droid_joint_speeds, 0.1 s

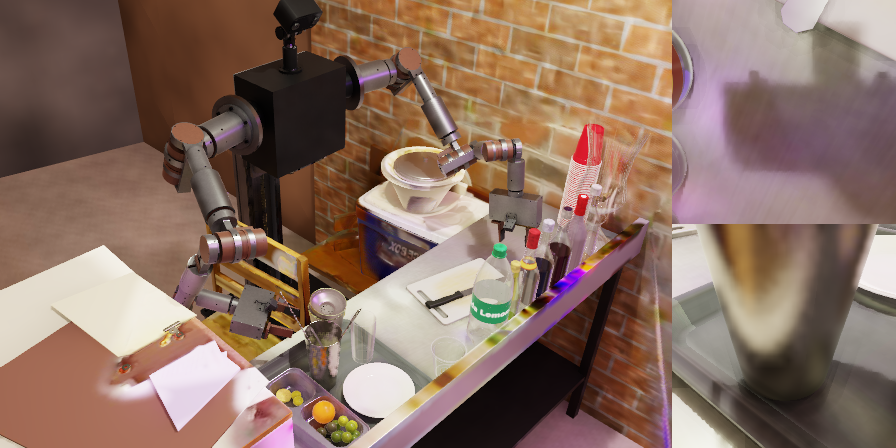R joints -22 61 -89 -101 124 -102 -18, 504 -397 92, 76 60 -24, 62 -79 1, 72. L joints -135 -85 117 -82 -22 109 39, 730 286 133, 18 -4 -98, -97 -18 -17, 72. Torso joints 581. Base. Camera 1511 -1210 1283, -59 58 -56, 70 72 0

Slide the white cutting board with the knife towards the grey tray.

[0.00, 0.00, 0.00, 0.00, 0.00, 0.00, 0.00, 0.00, 0.10, 0.28, 0.54, 0.26, -0.58, -0.36, 0.70, 0.00, 0.000, 0.000, 0.000, 0.00]
